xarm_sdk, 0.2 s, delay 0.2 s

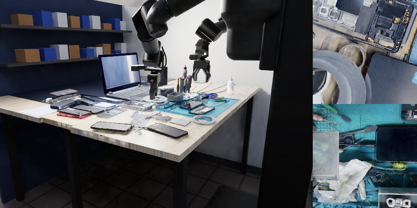R 269 -247 121, -1 0 -100, 100 -1 -1, 63. L 443 4 60, 6 -4 -100, 31 -95 6, 41. Camera -266 1089 352, 52 -82 -26, -84 -54 0
right.set_servo_cartesian([268.8, -247.3, 120.8, -179.7, -0.1, 89.5])
right.set_gripper_position(506)
left.set_servo_cartesian([443.1, 4.4, 59.5, 176.8, -2.8, 18.5])
left.set_gripper_position(331)

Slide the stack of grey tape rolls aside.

right.set_servo_cartesian([268.8, -247.3, 120.7, -179.7, -0.1, 89.6])
right.set_gripper_position(473)
left.set_servo_cartesian([451.4, -0.7, 52.9, 176.9, -2.5, 17.5])
left.set_gripper_position(336)
